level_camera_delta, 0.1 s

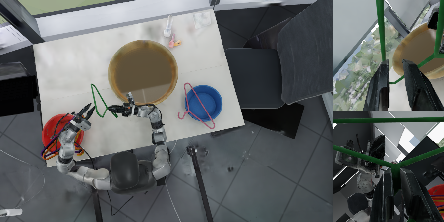R -271 1156 252, -90 -43 -1, -33 69 64, 10. L -343 1094 247, 55 7 83, 58 69 -44, 16. Camera 1478, 0 98 20, 100 0 0

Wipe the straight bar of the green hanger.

R497494493499496502490 L501500501500500500501
